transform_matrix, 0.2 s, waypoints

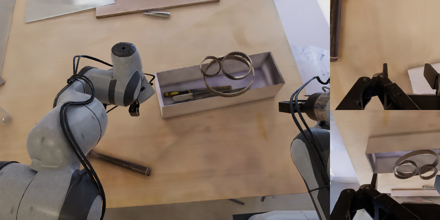R 351 -357 405, 51 -2 -86, 0 100 -2, 88. L 485 142 185, -4 -1 -100, 99 -14 -4, 60. Camera 13 60 1132, 43 -2 -90, -7 -100 -1
right matrix: -0.861 0.003 0.509 0.351 -0.007 1.000 -0.019 -0.357 -0.509 -0.020 -0.860 0.405; gripper: 0.088
left matrix: 0.142 0.989 -0.039 0.485 0.990 -0.143 -0.010 0.142 -0.016 -0.037 -0.999 0.185; gripper: 0.060

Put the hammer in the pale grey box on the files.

left matrix: 0.237 0.971 -0.005 0.425 0.971 -0.237 -0.013 0.221 -0.014 -0.001 -1.000 0.168
